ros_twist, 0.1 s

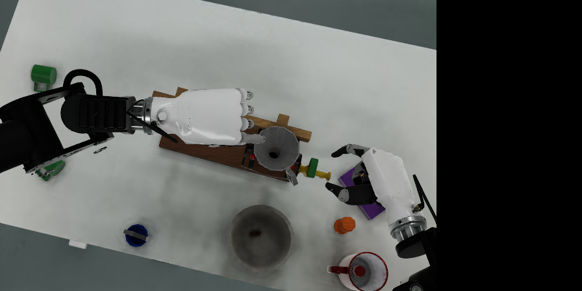R 413 -142 145, -2 93 -37, 100 5 6, 45, tips -57 128 164, -65 192 181, -59 123 127, -78 125 114, -99 131 105. L 405 9 228, 5 -62 -78, 18 -77 62, 23, tips 5 121 196, 7 178 201, 20 129 150, 41 136 144, 62 141 138. Camera 199 -2 1002, 23 7 -97, 28 -96 0

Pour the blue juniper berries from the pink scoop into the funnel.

right_twist: {linear: {x: 0.000, y: 0.000, z: 0.000}, angular: {x: 0.00, y: 0.00, z: 0.00}}
right_gripper: {position: 0.051}
right_thumb: {thumb_x: 0.000, thumb_y: 0.000, thumb_z: 0.000}
right_index: {index_x: 0.000, index_y: 0.000, index_z: 0.000}
right_middle: {middle_x: 0.000, middle_y: 0.000, middle_z: 0.000}
right_ring: {ring_x: 0.000, ring_y: 0.000, ring_z: 0.000}
right_little: {little_x: 0.000, little_y: 0.000, little_z: 0.000}
left_twist: {linear: {x: 0.029, y: 0.200, z: 0.030}, angular: {x: 0.02, y: 0.61, z: 0.52}}
left_gripper: {position: 0.030}
left_thumb: {thumb_x: 0.000, thumb_y: 0.000, thumb_z: 0.000}
left_index: {index_x: 0.000, index_y: 0.000, index_z: 0.000}
left_middle: {middle_x: 0.000, middle_y: 0.000, middle_z: 0.000}
left_ring: {ring_x: 0.000, ring_y: 0.000, ring_z: 0.000}
left_little: {little_x: 0.000, little_y: 0.000, little_z: 0.000}
